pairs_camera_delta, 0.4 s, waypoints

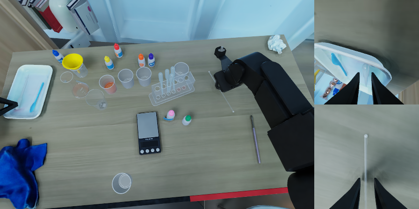R 234 -72 606, -6 18 98, 92 -38 13, 22. L -508 1 573, 33 -12 94, -94 9 34, 19. Camera 566, 0 -33 -94

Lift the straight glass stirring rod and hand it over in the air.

R: position x=+1 y=+8 z=+6 rotation rx=-0.7 ry=+0.1 rz=+0.1 grip=-11 | L: position x=+14 y=-5 z=-41 rotation rx=-1.8 ry=+2.4 rz=+1.5 grip=+13
